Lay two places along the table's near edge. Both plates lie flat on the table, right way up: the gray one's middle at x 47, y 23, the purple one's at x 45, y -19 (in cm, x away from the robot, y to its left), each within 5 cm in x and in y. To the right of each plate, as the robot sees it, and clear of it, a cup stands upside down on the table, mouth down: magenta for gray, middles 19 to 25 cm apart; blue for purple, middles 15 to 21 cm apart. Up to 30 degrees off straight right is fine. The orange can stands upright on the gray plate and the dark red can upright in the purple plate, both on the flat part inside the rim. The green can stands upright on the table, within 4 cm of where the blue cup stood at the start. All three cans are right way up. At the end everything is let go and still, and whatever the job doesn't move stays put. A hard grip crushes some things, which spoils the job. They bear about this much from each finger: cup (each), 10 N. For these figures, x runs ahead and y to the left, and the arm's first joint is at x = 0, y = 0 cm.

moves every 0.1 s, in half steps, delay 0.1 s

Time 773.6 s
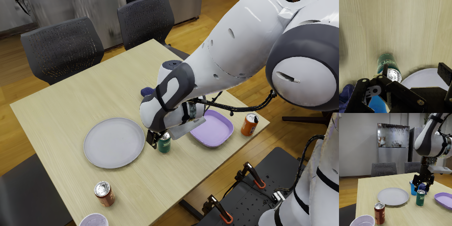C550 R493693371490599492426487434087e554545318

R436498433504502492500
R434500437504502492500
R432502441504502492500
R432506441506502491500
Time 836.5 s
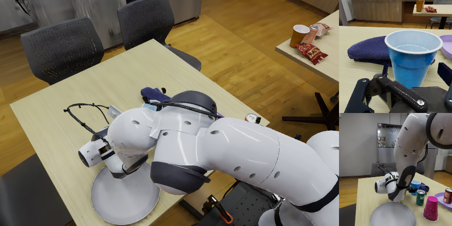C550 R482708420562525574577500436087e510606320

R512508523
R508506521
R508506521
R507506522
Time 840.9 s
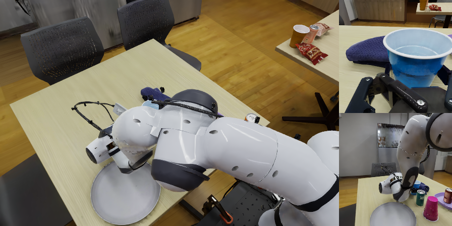C550 R485710425560525576578501438081e510607322

R503492498
R502492499
R502492499
R502492499
R499494498
R498496497500500500492
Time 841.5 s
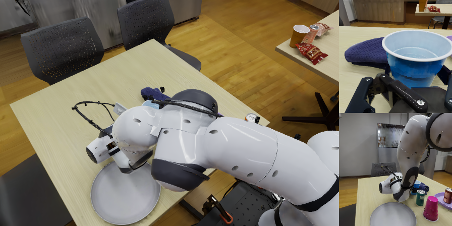C550 R486709425561524575578500437081e510607322

R496498498500500500492
R499500498500500500495
R499500498
hold
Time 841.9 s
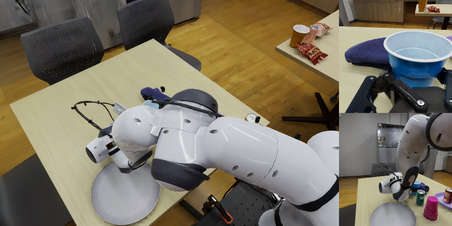C550 R486709425561524575578500437073e510607322

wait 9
R500500500500500500507
R500500500500500500507
R500500500500500500505
hold
hold
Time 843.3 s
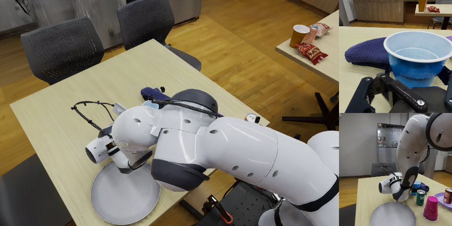C550 R486709424561524575578500437081e510607321

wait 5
R501500502502500499493
R501500502502500499493
R500500503500500500494
hold
hold
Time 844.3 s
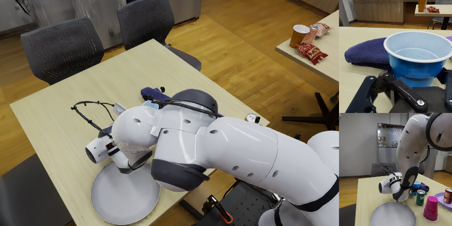C550 R486709425561524575578500437073e510606321

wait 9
R500492500
R500484500
R501458502
R502434499500500503500
R506408501494500512500
R512392499489500518500
R518382501481502529500
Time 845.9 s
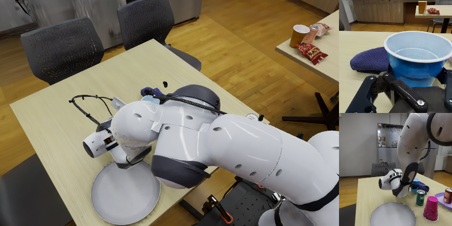C550 R484700427561526575577503436073e512599322

R527380503473502537500
R529416496477502529500
R531452485481500521500
R525486474488498511500
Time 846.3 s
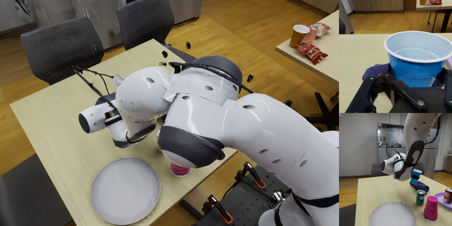C550 R485683432557540571575509435073e517584323

R516508468492498506500
R510514470494498502500
R507512475
R506504481
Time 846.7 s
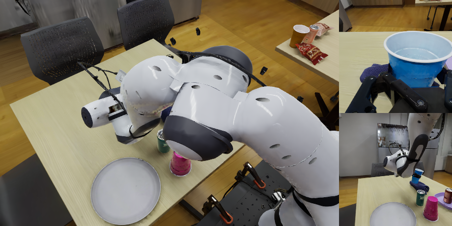C550 R487685429557543570576507435073e519579323

R504496489
R502492496
R500492500
R500496503
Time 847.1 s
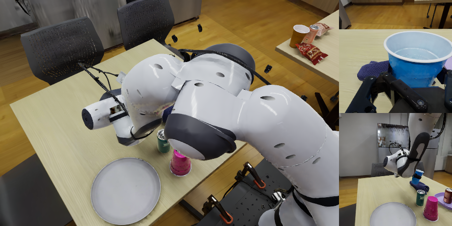C550 R488684427556544570575508435073e520577322

hold
R498504504
R498504504
R498502504
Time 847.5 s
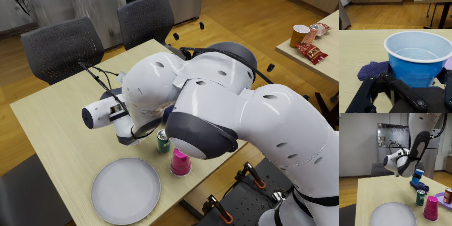C550 R488684427556544570575508435073e520577322

R499502506
R499502506
R499504506
R506498508498500504500
R513492511494500509500
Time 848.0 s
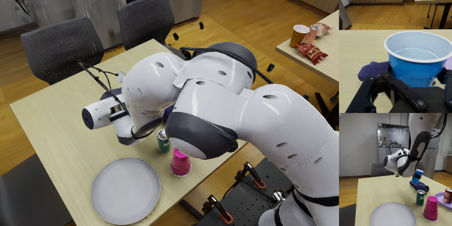C550 R488684428556544570576508435073e521576323

R527478517488502521500
R545460521483504530500
R561444522475504541500
R573432521472506546500
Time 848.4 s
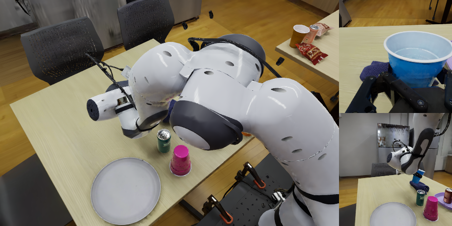C550 R491682432550554567574514434073e527570326

R578428515467504547500
R579430509466504548500
R574434503466504548500
R570438501466504548500
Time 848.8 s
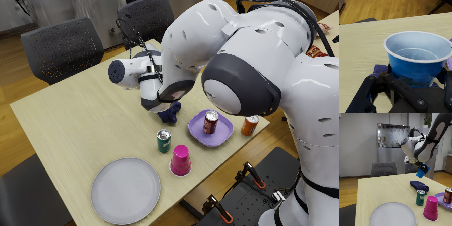C550 R501673439536573557567522429073e542557330

R568444502466502548500
R565448504466502548500
R568462507467500549500
R570472511468500548500
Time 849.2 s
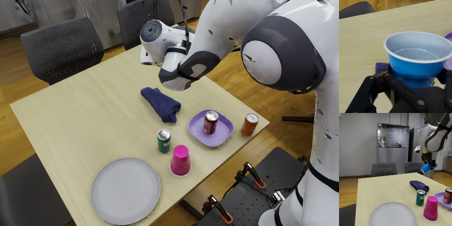C550 R512665443518588543559525423073e557549332

R573486515470500547500
R573494518471500549500
R573498515473500547500
R573498511473498547500
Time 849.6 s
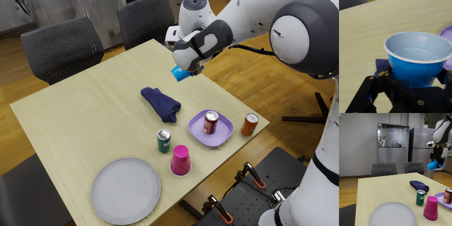C550 R525664447496596528550526417073e568546334

R573496498474498549500
R572496487473498547500
R569494476471498549500
R567492473472498550500
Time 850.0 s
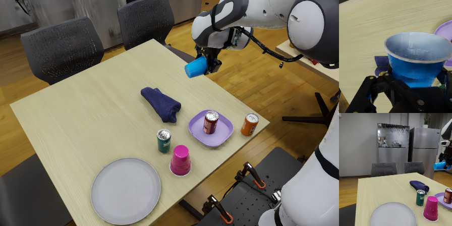C550 R539665448474595516541525413073e576546337

R558502477474498552500
R551512482474498552500
R541532488475498553500
R534550495475498553500
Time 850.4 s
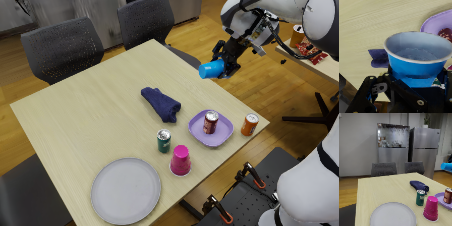C550 R551667442453588503533521408073e584547340

R531566502475500553500
R530572507475500553500
R531572512476500555500
R532570516479502555500
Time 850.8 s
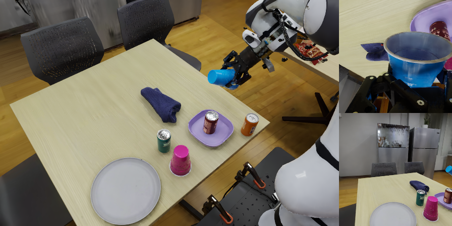C550 R559677439433574492527513405073e591555350

R533568518479502555500
R536568518479502555500e591628590
R536566518479502555500e596642583
R539566519478504558500
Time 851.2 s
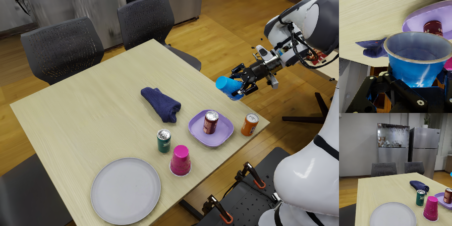C550 R566688437418554485521505402073e602569361

R537568520482502553500
R528566521486502545500
R515554524493500535500
R502544526498500524500
